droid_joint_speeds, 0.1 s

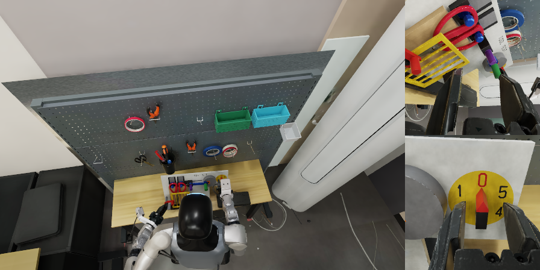R joints -3 -7 10 -17 10 30 -6, 328 -117 183, 92 12 -37, 13 -99 1, 35. L joints 49 39 11 -29 -89 13 -27, 168 184 215, 88 -42 -21, -3 -50 86, 36. Camera -149 -17 1328, 57 2 -82, 4 -100 0

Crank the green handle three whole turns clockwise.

[0.02, -0.01, 0.00, -0.10, 0.01, 0.10, -0.04, 0.52, 0.00, 0.00, 0.00, 0.00, 0.00, 0.00, 0.00, 0.56]
